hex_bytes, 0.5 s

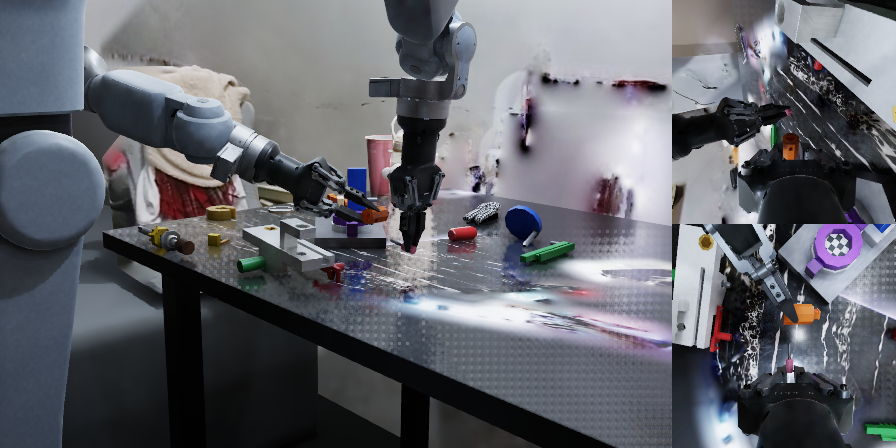R 110 267 1067, -6 100 4, 70 2 71, 11. L 52 234 1123, 89 42 -17, -36 89 29, 24. Camera 304, 0 22 98, 100 0 0

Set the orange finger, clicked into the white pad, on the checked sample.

73A8048947FF4D580DFFF800800800800800800FFF
